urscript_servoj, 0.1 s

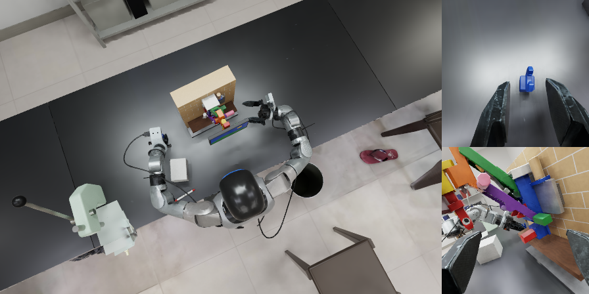R joints -27 -59 11 22 80 17 72, 320 -174 181, 40 90 18, 87 -30 -40, 82. L joints -55 58 -35 17 -68 51 1, 415 202 35, 68 -20 -70, -27 -96 1, 31. Camera 17 69 1189, 20 -8 -98, -41 -91 -1
servoj([-0.4774, -1.0359, 0.1900, 0.3838, 1.3983, 0.2975, 1.2602]) # right
rq_move(1) # right
servoj([-0.9595, 1.0150, -0.6092, 0.2930, -1.1794, 0.8957, 0.0198]) # left
rq_move(158) # left

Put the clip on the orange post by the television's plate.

servoj([-0.9615, 0.9976, -0.6261, 0.3159, -1.1510, 0.8702, 0.0080]) # left
rq_move(156) # left
